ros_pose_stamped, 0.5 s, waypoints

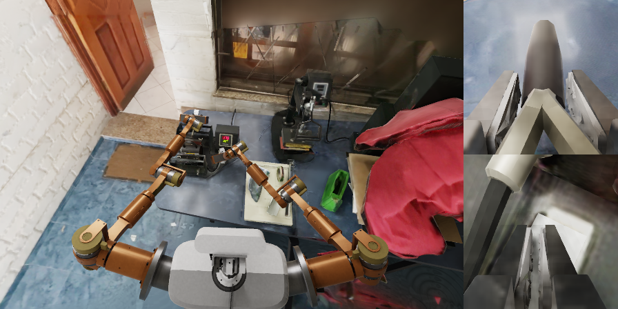R 666 70 32, 47 19 -86, 37 -93 0, 2. L 901 235 121, 69 -7 -72, -9 -100 1, 21. Camera -140 -3 1265, 56 1 -83, 4 -100 1
right_pose: {position: {x: 0.6660, y: 0.0697, z: 0.0316}, orientation: {x: -0.948, y: -0.183, z: -0.257, w: 0.051}}
right_gripper: {position: 0.0022}
left_pose: {position: {x: 0.9007, y: 0.2351, z: 0.1208}, orientation: {x: 0.927, y: -0.042, z: 0.372, w: 0.021}}
left_gripper: {position: 0.0208}

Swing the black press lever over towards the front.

right_pose: {position: {x: 0.6655, y: 0.0696, z: 0.0298}, orientation: {x: -0.950, y: -0.180, z: -0.250, w: 0.049}}
right_gripper: {position: 0.0018}
left_pose: {position: {x: 0.9087, y: 0.2346, z: 0.1338}, orientation: {x: 0.897, y: -0.038, z: 0.439, w: 0.024}}
left_gripper: {position: 0.0156}
